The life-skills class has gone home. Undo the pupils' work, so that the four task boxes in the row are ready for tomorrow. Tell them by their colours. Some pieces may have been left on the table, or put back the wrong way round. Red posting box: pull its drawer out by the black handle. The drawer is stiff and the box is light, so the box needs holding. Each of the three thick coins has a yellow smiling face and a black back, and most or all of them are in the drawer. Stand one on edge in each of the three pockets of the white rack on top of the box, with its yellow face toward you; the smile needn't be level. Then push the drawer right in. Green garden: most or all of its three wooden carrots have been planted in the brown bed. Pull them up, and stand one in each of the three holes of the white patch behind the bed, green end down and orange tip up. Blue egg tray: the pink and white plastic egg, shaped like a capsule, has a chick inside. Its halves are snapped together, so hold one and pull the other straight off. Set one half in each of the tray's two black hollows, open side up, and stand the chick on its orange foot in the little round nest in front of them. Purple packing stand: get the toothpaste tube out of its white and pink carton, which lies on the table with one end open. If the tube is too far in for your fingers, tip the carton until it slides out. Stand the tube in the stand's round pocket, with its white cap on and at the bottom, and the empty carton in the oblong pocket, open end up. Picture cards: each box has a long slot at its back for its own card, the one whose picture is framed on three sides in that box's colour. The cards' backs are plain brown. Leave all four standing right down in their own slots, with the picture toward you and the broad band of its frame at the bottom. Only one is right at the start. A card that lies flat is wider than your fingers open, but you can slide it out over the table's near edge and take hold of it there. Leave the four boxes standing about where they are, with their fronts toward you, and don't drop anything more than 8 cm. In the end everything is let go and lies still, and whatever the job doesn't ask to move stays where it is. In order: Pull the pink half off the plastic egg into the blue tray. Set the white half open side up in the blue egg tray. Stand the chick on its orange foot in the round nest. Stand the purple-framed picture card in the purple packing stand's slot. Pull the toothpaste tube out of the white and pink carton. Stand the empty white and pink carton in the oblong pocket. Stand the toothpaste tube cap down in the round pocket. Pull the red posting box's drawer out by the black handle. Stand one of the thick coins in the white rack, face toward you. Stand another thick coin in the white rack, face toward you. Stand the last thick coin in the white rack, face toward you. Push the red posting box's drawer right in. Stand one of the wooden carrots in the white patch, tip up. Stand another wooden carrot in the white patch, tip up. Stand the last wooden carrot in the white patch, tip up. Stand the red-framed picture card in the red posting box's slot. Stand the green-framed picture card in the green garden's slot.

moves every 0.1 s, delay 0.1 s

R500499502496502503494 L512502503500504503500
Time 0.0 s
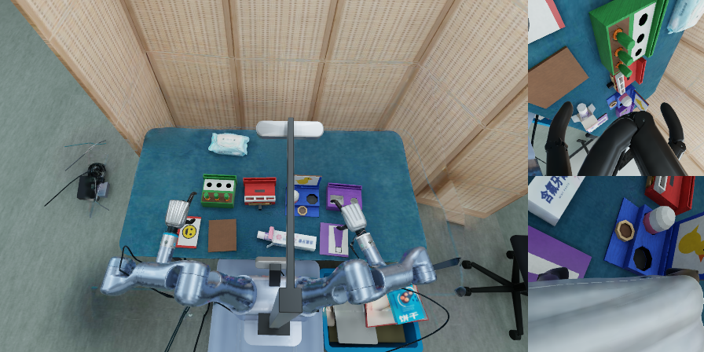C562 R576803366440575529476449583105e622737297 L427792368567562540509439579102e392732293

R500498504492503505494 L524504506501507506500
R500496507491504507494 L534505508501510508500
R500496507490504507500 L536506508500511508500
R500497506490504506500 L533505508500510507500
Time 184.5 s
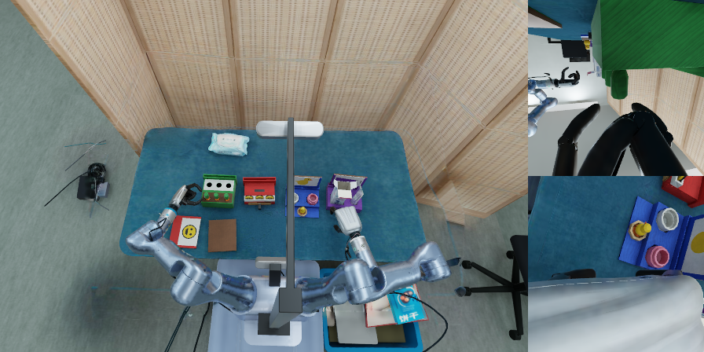C562 R572795357457587524475462589043e625725297 L429811390598501521479501598037e407737322

L501501504502499499500
L500498504
L499496504
L498495504
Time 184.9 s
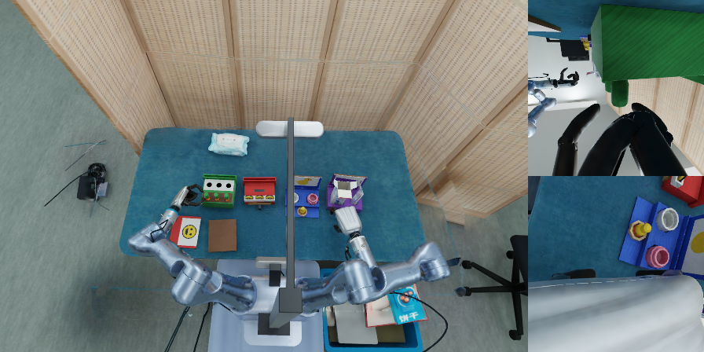C562 R572795357457587524475462589043e625725297 L430813390598500521479501598037e408739322

L498495504
L498496503
L498496503
L499497502
L500498502
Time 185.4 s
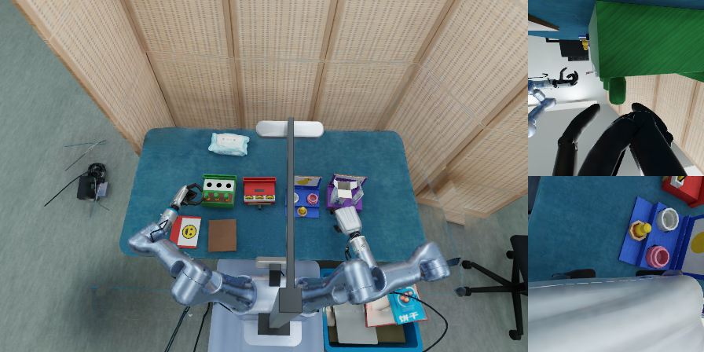C562 R572795357457587524475462589043e625725297 L429812391598500522478500598037e408739321

hold
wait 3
L506506502
L511513503499500499500
L512516502
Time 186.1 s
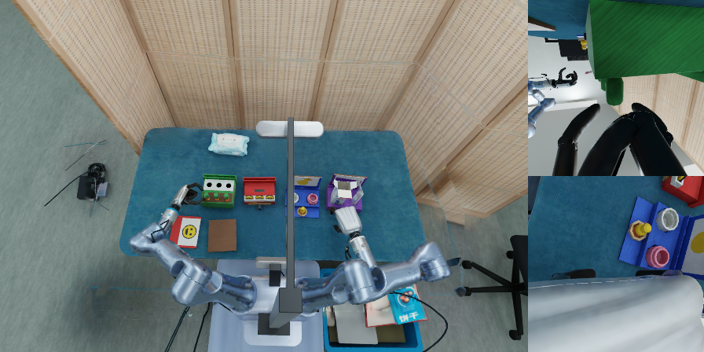C562 R572795357457587524475462589043e625725297 L431813392598499522478500598037e409740321

L510514502
L505508501
L501504500
L498501500500499501469
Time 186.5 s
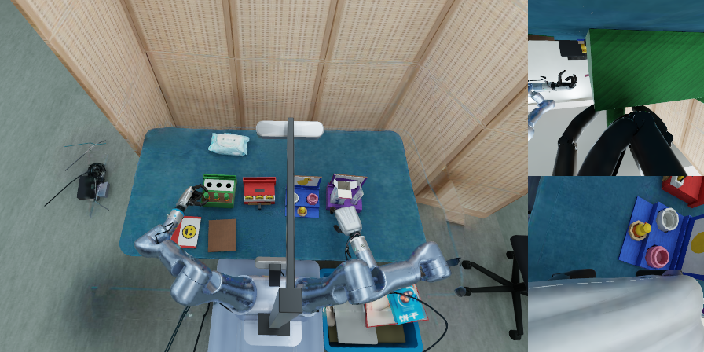C562 R572795357457587524475462589043e625725297 L434817393598499521479501598037e411744321

L499502499500499501469
L499501499500500500491
L499501499500500500495
L499501499500500500495
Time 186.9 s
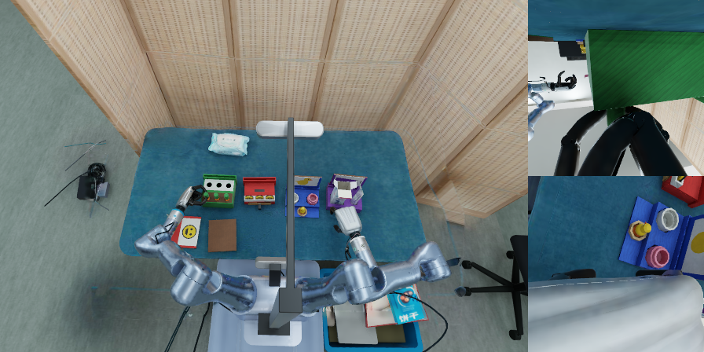C562 R572795357457587524475462589043e625725297 L434818393598499522478500598019e411744321

L499501499500500500495
L500491500500500500504
L500481500
L500472502
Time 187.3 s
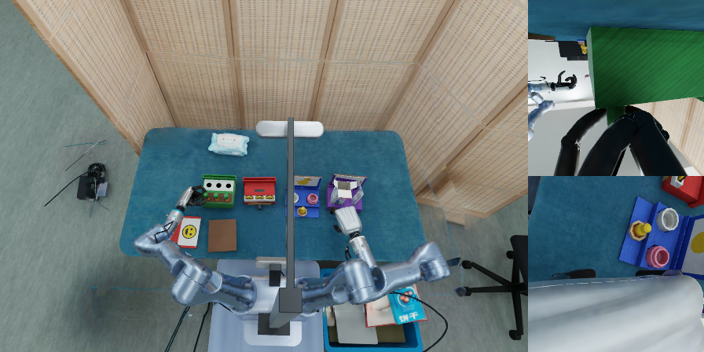C562 R572795357457587524475462589043e625725297 L434815392598499522478501598019e410740322

L500470502
L500467502
L500465502
L497473501500500507500
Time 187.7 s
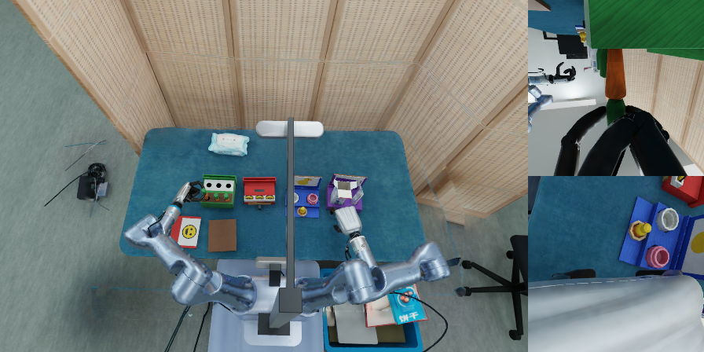C562 R572795357457587524475462589043e625725297 L434804392597499522478501597019e407729326

L493482499498499514500
L491492498497498516500
L491500498497497517500
L492506497496497517500
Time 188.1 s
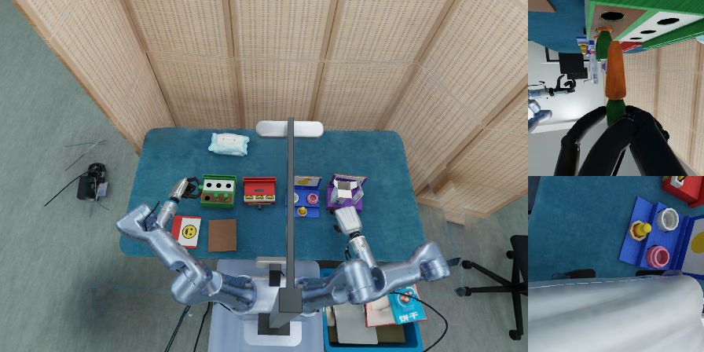C562 R572795357457587524475462589043e625725297 L430799391594524524476498597019e408714329

L493506498496497516500
L494508499497496516500
L494509500497495516500e509491507
L495510500496495516500e512493509
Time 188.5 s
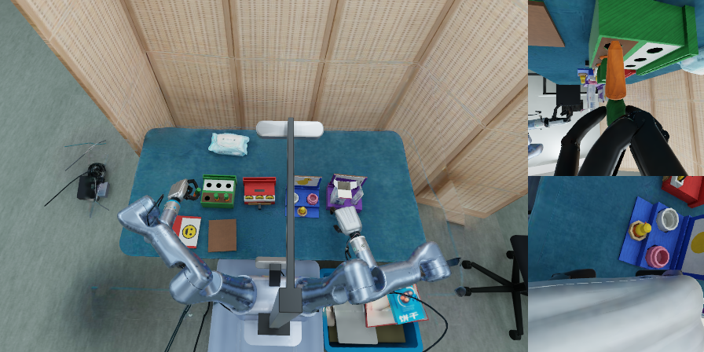C562 R572795357457587524475462589043e625725297 L427802390585546526472496596019e411708332

L495509502496495515500
L495510502495495515500
L495510501495495516500
L494510501495495516500
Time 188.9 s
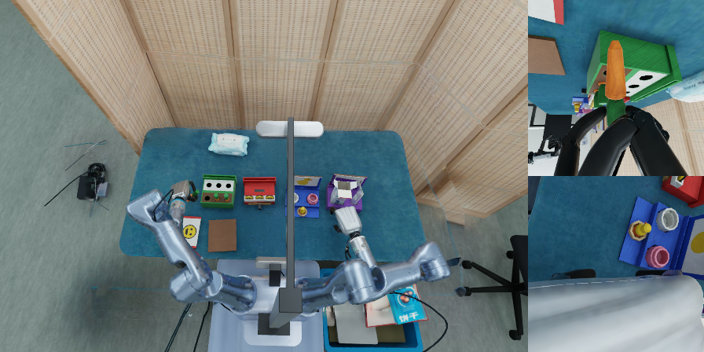C562 R572795357457587524475462589043e625725297 L423807390569567527467495594019e418707337

L492511501494495516500
L491512501494495515500
L491512501493495515500
L490513501492496516500
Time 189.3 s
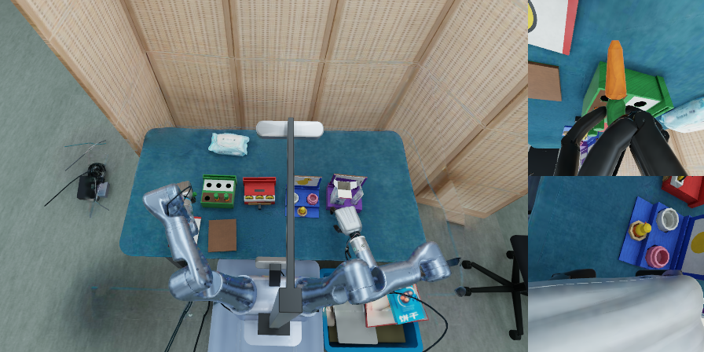C562 R572795357457587524475462589043e625725297 L418813389545586523461496592019e430709343

L491514501493496515500
L491515500492496515500
L492516500491497515500
L494515503492497514500
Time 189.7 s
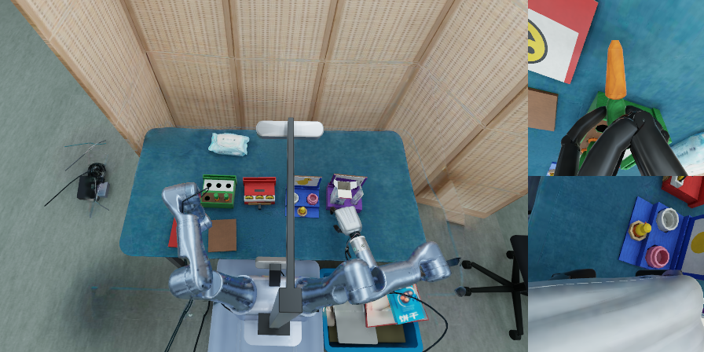C562 R572795357457587524475462589043e625725297 L413819389522597513457498590019e442714347

L495516503492496514500
L497517503492496514500
L499516503493497511500
L501512503496498507500e508519497
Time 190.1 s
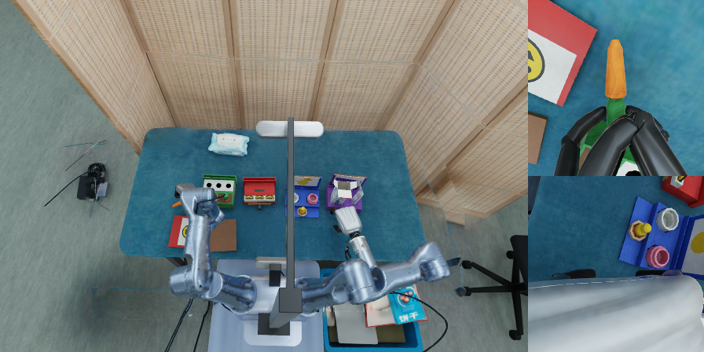C562 R572795357457587524475462589043e625725297 L411825390501600501454500589019e451722347

L501510503
L501510501
L500509500
L501508500
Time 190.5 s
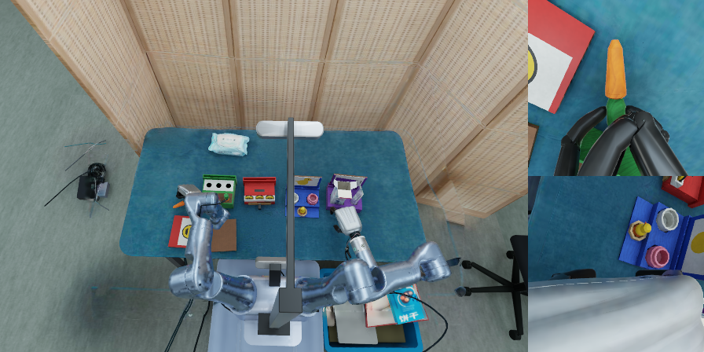C562 R572795357457587524475462589043e625725297 L411829390498600500453499588019e453728346

L501508500
L501508501
L500507501
L500504501
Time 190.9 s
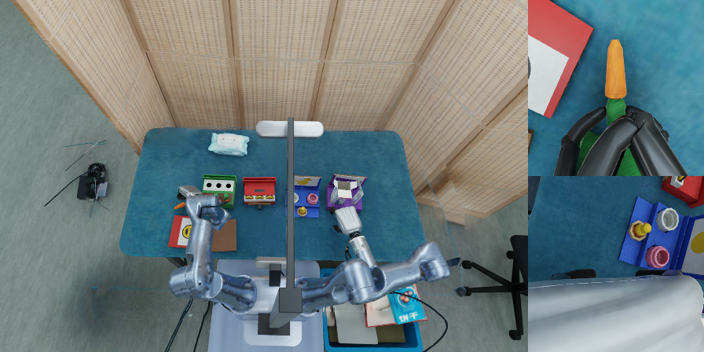C562 R572795357457587524475462589043e625725297 L411831390498600500453499588019e453730345

hold
hold
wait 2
L500502500
L500504500
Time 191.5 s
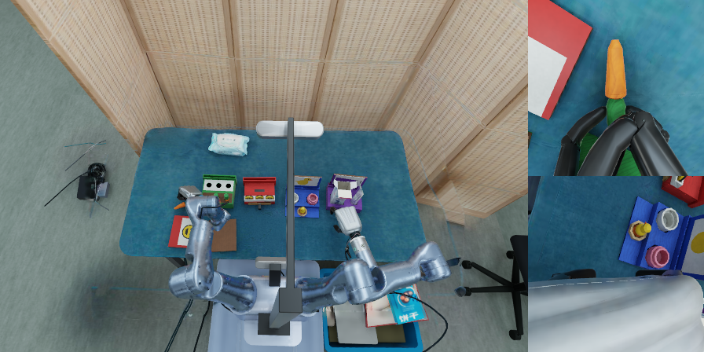C562 R572795357457587524475462589043e625725297 L411832390498600500453499588019e453731345

L500505500
L500505500
L500504500
L500504500
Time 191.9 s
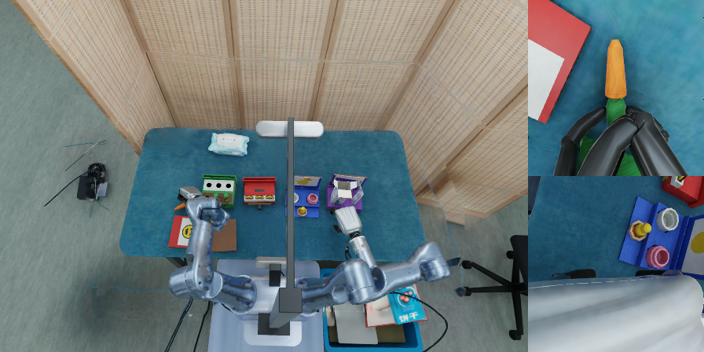C562 R572795357457587524475462589043e625725297 L411834390499600500453499588019e453733344

L500503500
hold
hold
hold
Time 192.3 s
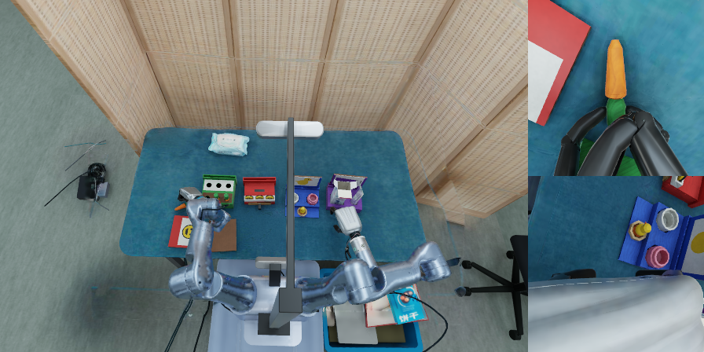C562 R572795357457587524475462589043e625725297 L411835390499600500453499588019e453734344

hold
L500500501499500500523
L500500500499500500523
L501500500500500500511
L501500500
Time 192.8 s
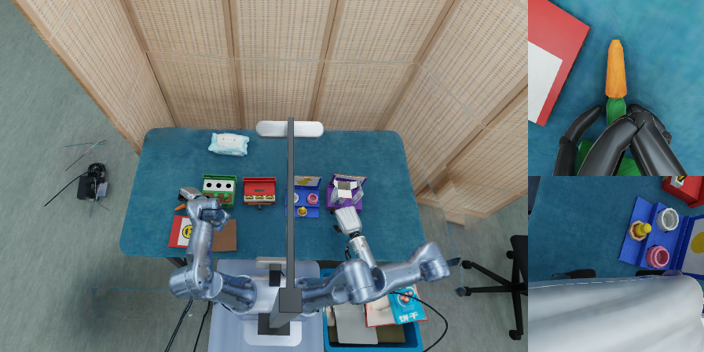C562 R572795357457587524475462589043e625725297 L411835390498600499453500588031e453734344

hold
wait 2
L500487501
L500475500
L497467501503499497500
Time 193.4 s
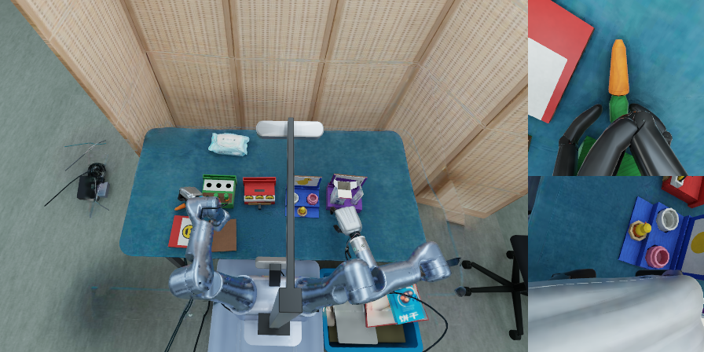C562 R572795357457587524475462589043e625725297 L411832390498600499453500588032e452731345

L495467498504500493500
L490480496506501490500
L487493495508501487500
L485500490507500486500
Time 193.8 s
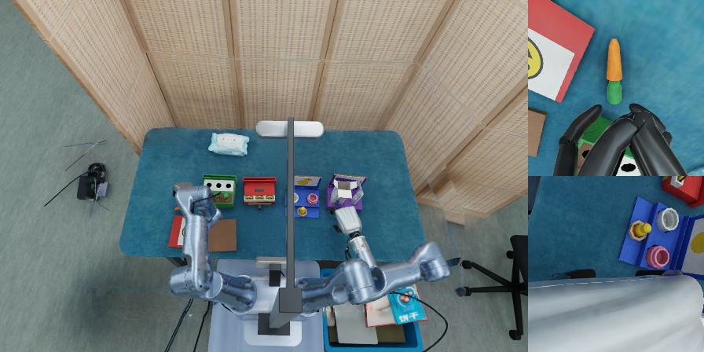C562 R572795357457587524475462589043e625725297 L409822390512599508453499588032e446718347

L485499490507500486500
L485499491507501485500e454494487
L484500491507501486500e453497483
L485500492508500485496
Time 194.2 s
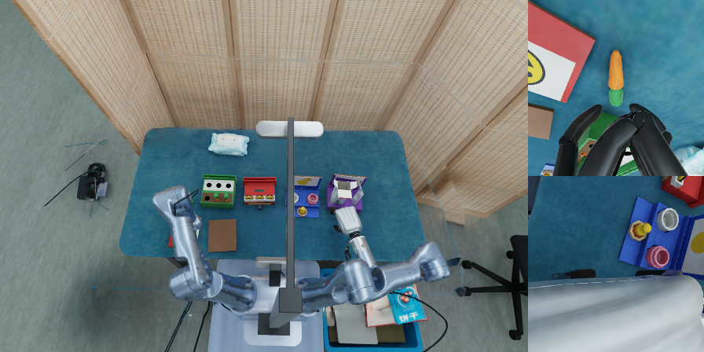C562 R572795357457587524475462589043e625725297 L404822387533592519453499588032e430715343

L488501492508500485500
L487501491507501485500
L487501491508501485500
L487503491508500486500
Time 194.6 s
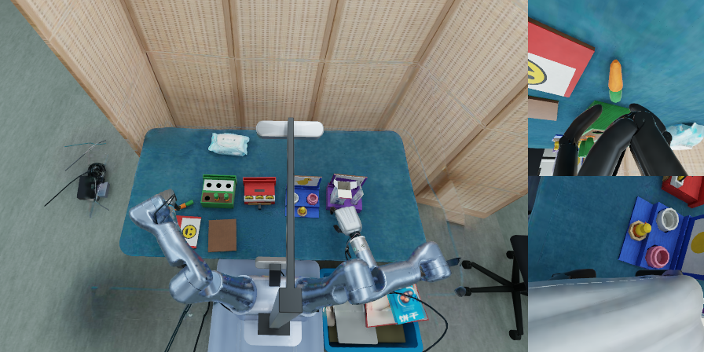C562 R572795357457587524475462589043e625725297 L399822384554579530452499588032e414716335

L489506492507500487500
L495509496504501492500
L500511498
L504509500
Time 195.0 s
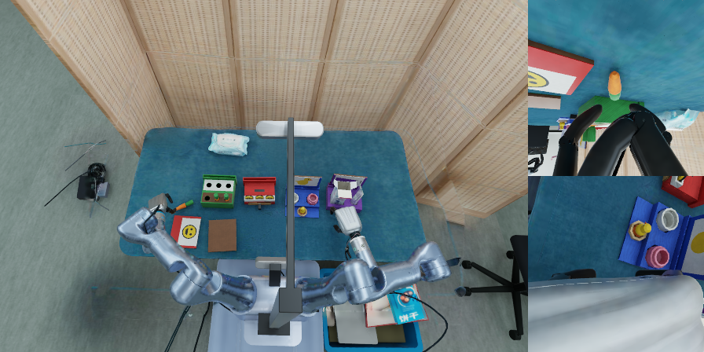C562 R572795357457587524475462589042e625725297 L396824383565567536453499588032e406721327

L502508500
L502508500500500499500
L502508500
L502506499500500499500
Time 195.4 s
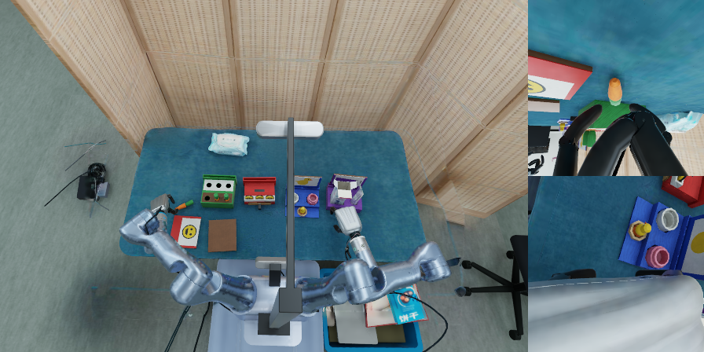C562 R572795357457587524475462589042e625725297 L397827383565567536453499588032e406724327

L501503499
hold
hold
hold
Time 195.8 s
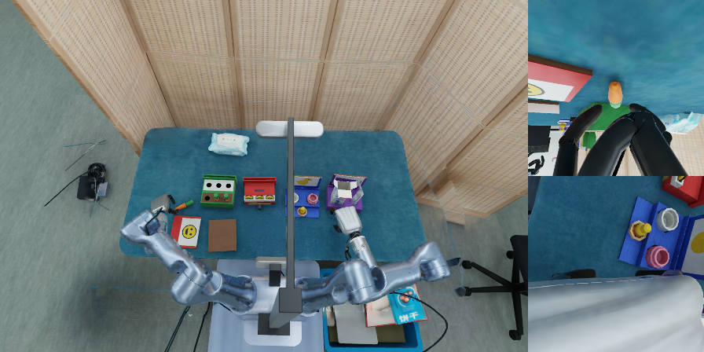C562 R572795357457587524475462589042e625725297 L397828383566566536453499588032e407726326

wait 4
L502509501
L504517502
L506518501
L505515502
L502508501
